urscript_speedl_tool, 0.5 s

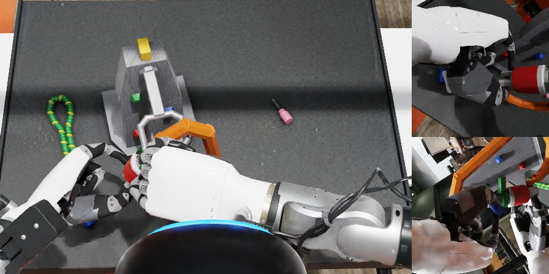R -38 662 258, -38 71 59, -92 -32 -21, 14, tips 5 87 180, -5 118 177, -14 82 116, -32 84 115, -51 89 116. L -78 734 275, 92 33 20, 22 -3 -98, 29, tips -3 -80 182, -12 -125 180, -21 -81 116, -38 -83 114, -56 -87 113. Camera 861, 3 91 42, 100 -3 0

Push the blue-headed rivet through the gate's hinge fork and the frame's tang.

speedl(in_tool([-0.006, 0.000, 0.005, 0.00, 0.00, 0.00]), a=5) # right
rq_move(255) # right
set_thumb([0.000, 0.000, 0.000]) # right
set_index([0.000, 0.000, 0.000]) # right
set_middle([0.000, 0.000, 0.000]) # right
set_ring([0.000, 0.000, 0.000]) # right
set_little([0.000, 0.000, 0.000]) # right
speedl(in_tool([0.000, 0.000, 0.000, 0.00, 0.00, 0.00]), a=5) # left
rq_move(255) # left
set_thumb([0.000, 0.000, 0.000]) # left
set_index([0.000, 0.000, 0.000]) # left
set_middle([0.000, 0.000, 0.000]) # left
set_ring([0.000, 0.000, 0.000]) # left
set_little([0.000, 0.000, 0.000]) # left
